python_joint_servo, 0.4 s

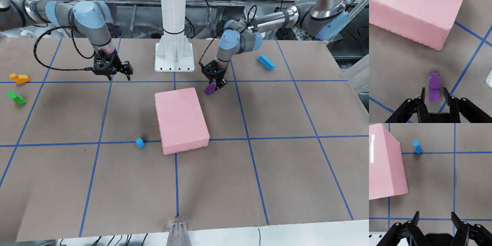R joints 32 -78 129 -100 111 67, 329 -274 172, 0 0 -100, -1 -100 0, 87. L joints -20 -104 -116 -96 -104 -17, 280 229 53, 0 0 -100, -85 -52 0, 54. Camera 861 -12 789, -42 6 -91, 5 100 5
right.servo_j([0.558, -1.368, 2.248, -1.753, 1.938, 1.167])
right.gripper.move(0.087)
left.servo_j([-0.346, -1.810, -2.018, -1.673, -1.809, -0.305])
left.gripper.move(0.054)

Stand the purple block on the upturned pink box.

left.servo_j([-0.336, -1.810, -1.985, -1.705, -1.803, -0.311])
left.gripper.move(0.055)
